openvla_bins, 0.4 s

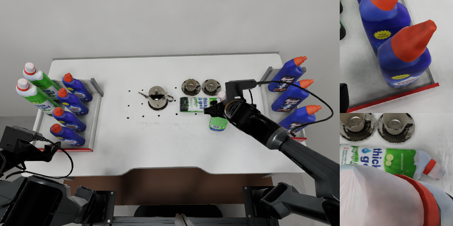R 192 -29 725, 2 -21 98, 100 -7 -4, 65. L -423 95 694, 22 -24 95, 95 26 -15, 93. Camera 862, -3 -41 -91

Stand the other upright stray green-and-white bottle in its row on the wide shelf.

128 127 127 128 128 128 63 128 128 128 128 128 128 238
